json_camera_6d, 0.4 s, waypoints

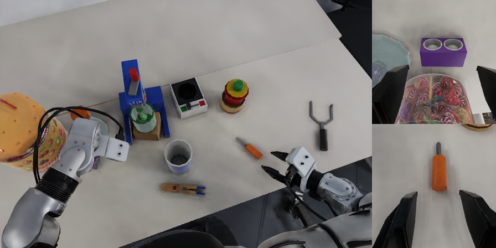R 223 98 664, -66 -31 68, 65 -70 31, 42. L -246 79 648, -25 37 90, -11 91 -40, 68. Camera 680, 0 -40 -92
{"right": {"position": [0.223, 0.098, 0.664], "rotation": [-0.378, -0.649, -0.661, 0.647, -0.696, 0.313], "gripper": 0.042}, "left": {"position": [-0.246, 0.079, 0.648], "rotation": [0.963, 0.200, 0.182, -0.113, 0.908, -0.403], "gripper": 0.068}}

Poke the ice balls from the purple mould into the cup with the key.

{"right": {"position": [0.191, 0.078, 0.698], "rotation": [-0.362, -0.656, -0.662, 0.676, -0.674, 0.299], "gripper": 0.041}, "left": {"position": [-0.258, 0.095, 0.685], "rotation": [0.965, 0.190, 0.182, -0.102, 0.909, -0.404], "gripper": 0.068}}
